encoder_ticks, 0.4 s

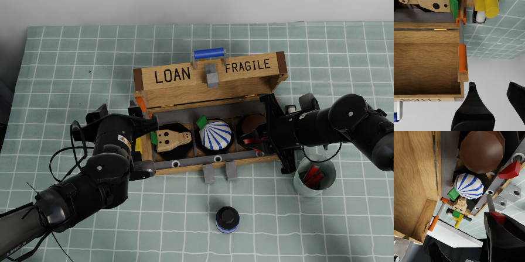R joints 20 90 -50 52 44 42, 284 -82 115, 16 61 -78, -86 -30 -41, 9. L joints -46 81 -42 71 42 73, 327 165 165, 79 10 -60, -12 99 1, 45. Camera 3 0 849, 38 3 -93, 0 -100 -3
2276,3071,1484,2635,2548,2528,9,1519,2974,1566,2857,2528,2884,45

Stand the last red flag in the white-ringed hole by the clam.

2339,3244,1335,2617,2679,2808,0,1519,2974,1566,2857,2528,2884,46
